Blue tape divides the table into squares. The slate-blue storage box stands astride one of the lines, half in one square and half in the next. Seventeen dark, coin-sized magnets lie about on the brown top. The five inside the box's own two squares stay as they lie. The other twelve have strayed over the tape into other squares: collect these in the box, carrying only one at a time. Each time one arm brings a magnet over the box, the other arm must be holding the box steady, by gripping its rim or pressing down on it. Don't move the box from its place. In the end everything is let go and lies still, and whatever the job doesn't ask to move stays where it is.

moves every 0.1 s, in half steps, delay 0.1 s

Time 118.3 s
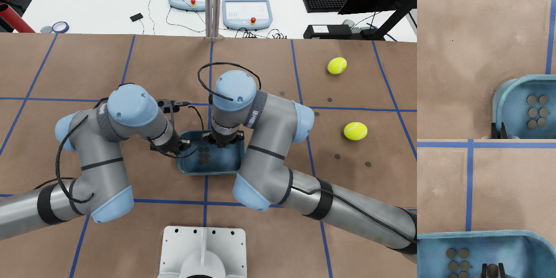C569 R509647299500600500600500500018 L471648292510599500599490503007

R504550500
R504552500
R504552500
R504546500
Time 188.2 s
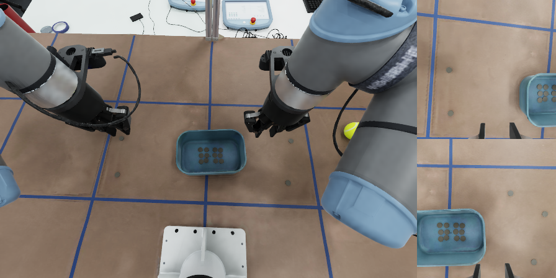C569 R534604292500600500600500501035 L441605294510599500599490503035

hold
hold
hold
hold
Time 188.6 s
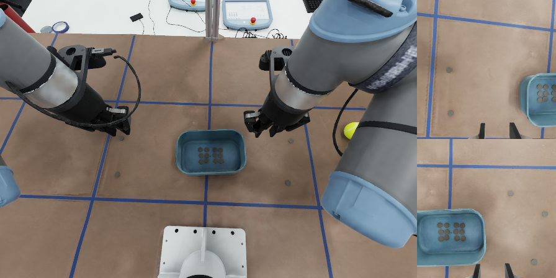C569 R534604292500600500600500501035 L441605294510599500599490503035

hold
hold
hold
hold
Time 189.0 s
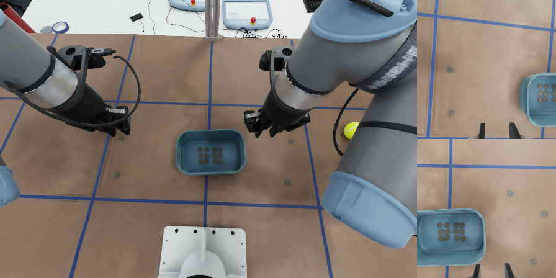C569 R534604292500600500600500501035 L441605294510599500599490503035

hold
hold
hold
hold
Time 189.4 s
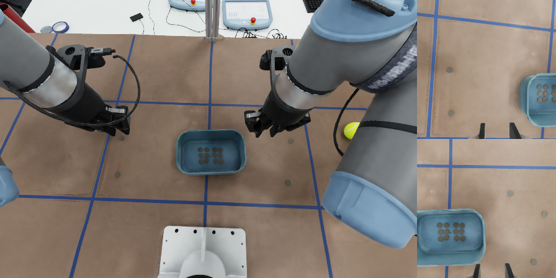C569 R534604292500600500600500501035 L441605294510599500599490503035

done
